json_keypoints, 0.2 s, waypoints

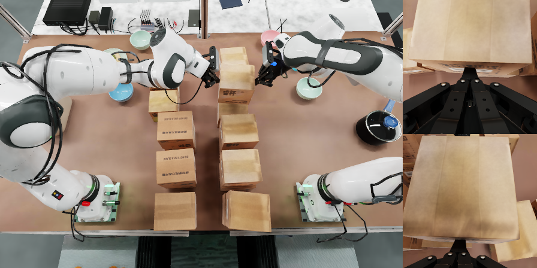R 435 -214 271, 1 49 -87, 100 -3 0, 0. L 446 -44 272, 12 -57 -81, -99 0 -15, 1. Camera -96 15 1025, 36 1 -93, 0 -100 -1
{"right": {"points": [433.7, -272.2, 375.4, 425.2, -213.5, 270.7, 445.2, -214.1, 270.6]}, "left": {"points": [431.9, 24.2, 369.4, 435.9, -44.1, 270.3, 456.2, -44.2, 273.3]}}

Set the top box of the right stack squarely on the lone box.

{"right": {"points": [401.3, -255.2, 370.5, 394.0, -190.4, 269.3, 414.0, -190.8, 269.6]}, "left": {"points": [393.5, 3.9, 361.4, 398.7, -66.9, 264.1, 418.5, -67.2, 267.4]}}
